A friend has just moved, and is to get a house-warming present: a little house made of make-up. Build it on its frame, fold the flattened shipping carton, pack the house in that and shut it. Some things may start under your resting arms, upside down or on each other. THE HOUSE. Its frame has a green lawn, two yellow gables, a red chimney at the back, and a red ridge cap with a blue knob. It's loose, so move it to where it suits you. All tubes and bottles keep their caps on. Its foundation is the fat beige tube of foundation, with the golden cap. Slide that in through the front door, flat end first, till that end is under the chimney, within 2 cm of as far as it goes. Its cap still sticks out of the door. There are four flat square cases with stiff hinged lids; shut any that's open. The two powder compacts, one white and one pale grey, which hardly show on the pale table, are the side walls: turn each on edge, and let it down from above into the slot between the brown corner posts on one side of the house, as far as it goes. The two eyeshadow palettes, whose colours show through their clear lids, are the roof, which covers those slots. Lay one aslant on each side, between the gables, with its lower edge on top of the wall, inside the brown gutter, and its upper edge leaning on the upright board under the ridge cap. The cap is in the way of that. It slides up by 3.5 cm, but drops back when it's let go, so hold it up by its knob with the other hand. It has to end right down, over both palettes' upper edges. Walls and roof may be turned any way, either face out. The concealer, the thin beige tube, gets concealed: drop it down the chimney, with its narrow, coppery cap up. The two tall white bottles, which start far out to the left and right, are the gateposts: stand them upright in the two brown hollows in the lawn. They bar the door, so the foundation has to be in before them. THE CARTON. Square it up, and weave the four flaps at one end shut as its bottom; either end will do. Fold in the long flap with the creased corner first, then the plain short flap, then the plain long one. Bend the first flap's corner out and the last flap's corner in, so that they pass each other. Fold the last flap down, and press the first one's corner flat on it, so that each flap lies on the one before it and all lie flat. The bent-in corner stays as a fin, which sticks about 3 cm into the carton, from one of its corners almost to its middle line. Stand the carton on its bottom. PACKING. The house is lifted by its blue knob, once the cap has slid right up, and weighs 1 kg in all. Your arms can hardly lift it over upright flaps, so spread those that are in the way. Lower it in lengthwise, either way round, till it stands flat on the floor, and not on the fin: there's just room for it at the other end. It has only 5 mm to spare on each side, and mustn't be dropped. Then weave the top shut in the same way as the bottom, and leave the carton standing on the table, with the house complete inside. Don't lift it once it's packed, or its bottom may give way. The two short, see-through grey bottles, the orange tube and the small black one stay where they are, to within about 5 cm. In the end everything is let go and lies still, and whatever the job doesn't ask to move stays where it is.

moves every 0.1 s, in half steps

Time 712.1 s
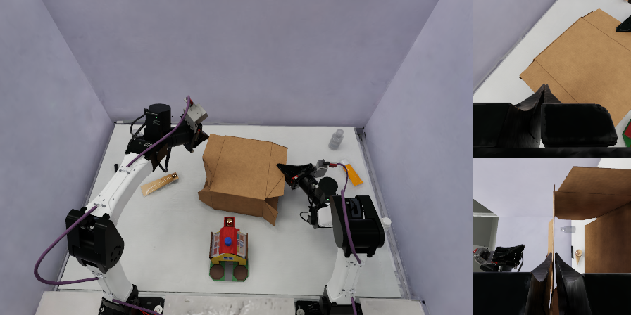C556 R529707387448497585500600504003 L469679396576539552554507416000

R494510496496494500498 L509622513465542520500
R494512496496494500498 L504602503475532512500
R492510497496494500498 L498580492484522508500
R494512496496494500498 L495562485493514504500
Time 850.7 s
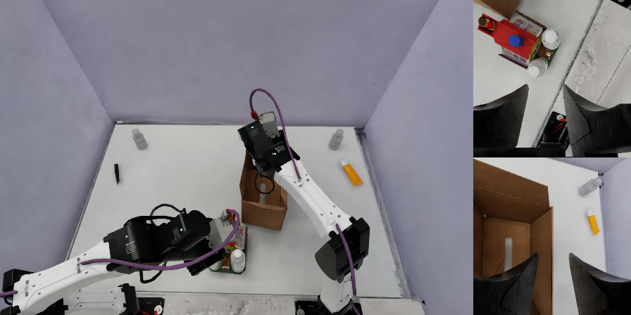C556 R526681379534559573590457492040 L475681301558578523535502406047

L581466515525532492500
L574460519524528486500
L585458532529530481494
L588458539531534478494
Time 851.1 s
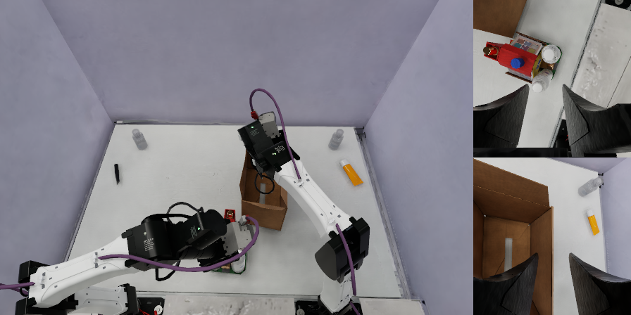C556 R526681379534559573590457492040 L485680303560577522522511403044

L578460535527528478500
L583462541529532477500
L590460547532536475500
L576460540527530478500
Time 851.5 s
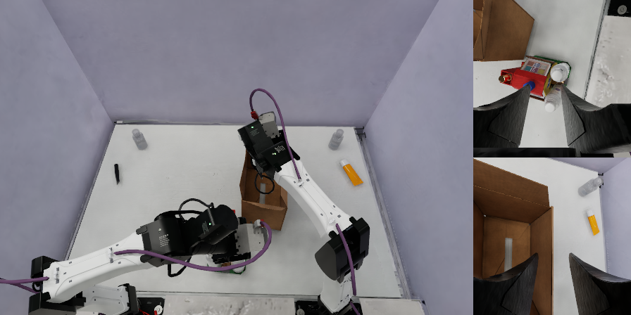C556 R526681379534559573590457492040 L494680307566572521508521403042

L579466552530532476500
L579466559534534474500
L566464552528528475500
L564474562530530476494
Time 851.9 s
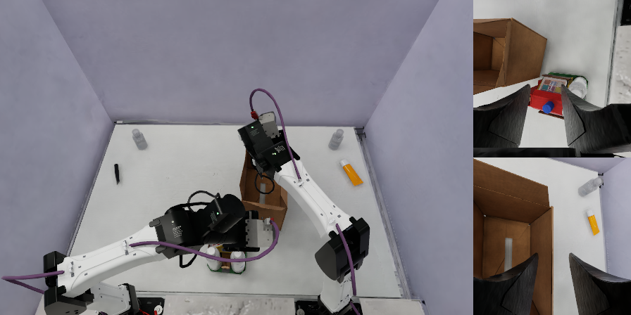C556 R526681379534559573590457492040 L502680314572566521498532405041

L559484560530530479494
L555488562530530479500
L549496558527528482500
L543500546523526484500
